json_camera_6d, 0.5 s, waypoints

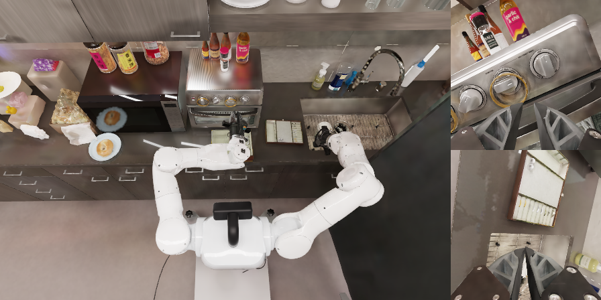R 485 -58 1291, -12 -13 98, -18 -97 -15, 0. L 53 -185 1215, -1 -85 52, 90 22 37, 14. Camera 1253, -1 -47 -88
{"right": {"position": [0.485, -0.058, 1.291], "rotation": [-0.976, 0.197, -0.095, -0.181, -0.971, -0.154], "gripper": 0.000}, "left": {"position": [0.053, -0.185, 1.215], "rotation": [0.435, -0.471, -0.768, 0.901, 0.221, 0.374], "gripper": 0.014}}

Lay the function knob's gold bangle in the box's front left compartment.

{"right": {"position": [0.485, -0.058, 1.291], "rotation": [-0.976, 0.197, -0.095, -0.181, -0.971, -0.153], "gripper": 0.000}, "left": {"position": [0.054, -0.224, 1.240], "rotation": [0.439, -0.461, -0.771, 0.898, 0.221, 0.380], "gripper": 0.014}}
